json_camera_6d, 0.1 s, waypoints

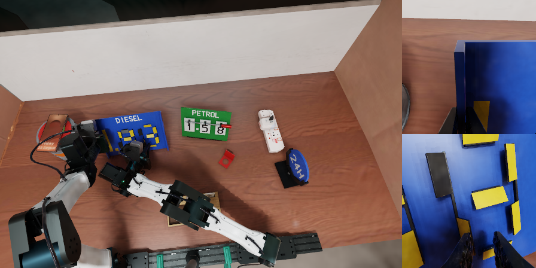R -229 50 892, 25 -74 63, 97 15 -20, 18. L -406 0 849, -11 -55 83, 99 -14 4, 5. Camera 878, -2 -45 -89
{"right": {"position": [-0.229, 0.050, 0.892], "rotation": [-0.054, -0.658, -0.751, 0.967, 0.152, -0.202], "gripper": 0.018}, "left": {"position": [-0.406, 0.000, 0.849], "rotation": [-0.089, -0.826, -0.557, 0.990, -0.137, 0.045], "gripper": 0.005}}

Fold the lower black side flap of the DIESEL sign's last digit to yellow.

{"right": {"position": [-0.227, 0.047, 0.894], "rotation": [-0.057, -0.660, -0.749, 0.968, 0.147, -0.203], "gripper": 0.018}, "left": {"position": [-0.406, 0.001, 0.848], "rotation": [-0.095, -0.827, -0.555, 0.988, -0.147, 0.049], "gripper": 0.001}}
